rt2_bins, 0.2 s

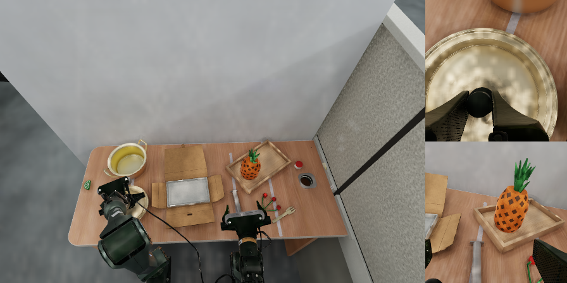R 178 -156 134, 93 0 -36, 6 -98 16, 100. L 235 298 48, 35 15 -92, 41 -91 1, 22. Camera -122 -37 1001, 56 -2 -83, -3 -100 0

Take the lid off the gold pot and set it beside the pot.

0 128 128 128 128 128 128 0 128 128 125 128 128 128 239
